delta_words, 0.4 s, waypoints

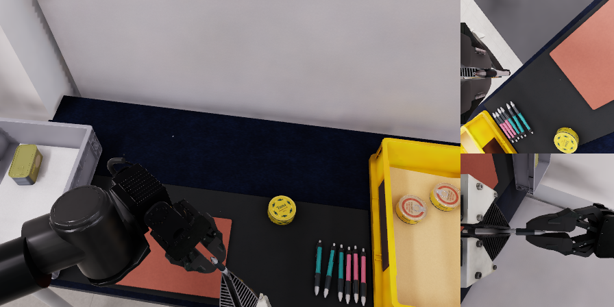R -1 785 232, -36 1 93, 87 -34 35, 10. L -27 736 249, 38 92 -7, 69 -23 69, 12. Camera 1001, 0 83 55, 100 0 0

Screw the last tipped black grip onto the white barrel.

R left 1 up 1 tipaway 0 close 10 L down 2 near 1 tipaway 13 cw 31 tipright 2 close 12
